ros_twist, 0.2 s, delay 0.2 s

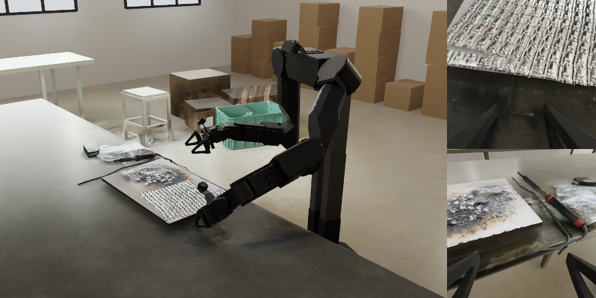R 442 -235 85, 93 -1 -36, -1 -100 1, 99. L 556 293 13, 35 -63 -70, -87 -49 0, 50. Camera 991 1683 803, -32 -88 -34, -94 34 0

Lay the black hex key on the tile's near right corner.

right_twist: {linear: {x: 0.000, y: 0.000, z: 0.000}, angular: {x: 0.00, y: 0.00, z: 0.00}}
right_gripper: {position: 0.099}
left_twist: {linear: {x: 0.002, y: -0.009, z: 0.000}, angular: {x: -0.02, y: 0.01, z: -0.04}}
left_gripper: {position: 0.045}
